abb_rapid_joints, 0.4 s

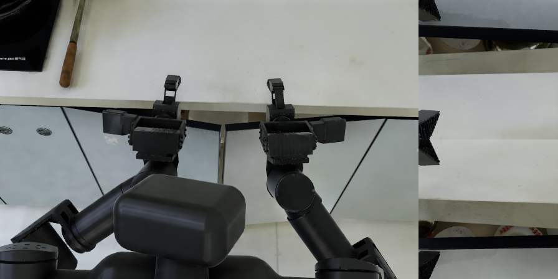R joints -16 -24 29 -126 -99 -34 -74, 537 -158 342, 78 6 -62, -62 -5 -79, 82. L joints -29 19 -51 -118 89 -51 79, 533 69 341, 78 -6 -62, 62 -4 78, 81. Camera -124 -40 1323, 49 2 -87, 5 -100 0
T_ROB_R: MoveAbsJ [-16.2,-24.1,29.5,-125.6,-98.8,-34.1,-74.0], vmax, fine, tool0;
T_ROB_R: g_MoveTo 81.9;
T_ROB_L: MoveAbsJ [-28.6,19.1,-51.2,-117.8,88.9,-50.8,79.0], vmax, fine, tool0;
T_ROB_L: g_MoveTo 81.5;

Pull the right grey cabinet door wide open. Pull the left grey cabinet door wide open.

T_ROB_R: MoveAbsJ [-12.1,-27.0,28.4,-130.0,-100.9,-33.4,-73.9], vmax, fine, tool0;
T_ROB_R: g_MoveTo 82.4;
T_ROB_L: MoveAbsJ [-25.5,22.4,-52.0,-122.7,89.3,-50.5,79.3], vmax, fine, tool0;
T_ROB_L: g_MoveTo 82.4;
